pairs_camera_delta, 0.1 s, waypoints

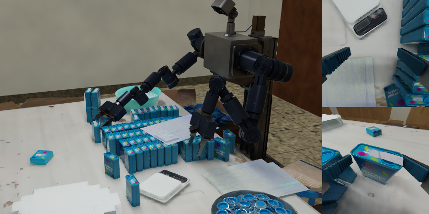R -353 100 1993, -64 65 -41, -69 -26 68, 91. L 152 186 1621, -28 93 23, -32 -32 89, 91. Camera 864, 0 -94 -34

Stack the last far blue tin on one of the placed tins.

R: position x=-1 y=+4 z=+0 rotation rx=-0.4 ry=+0.3 rz=+0.1 grip=+1 | L: position x=+0 y=+0 z=-1 rotation rx=+0.0 ry=-0.1 rz=+0.0 grip=-1
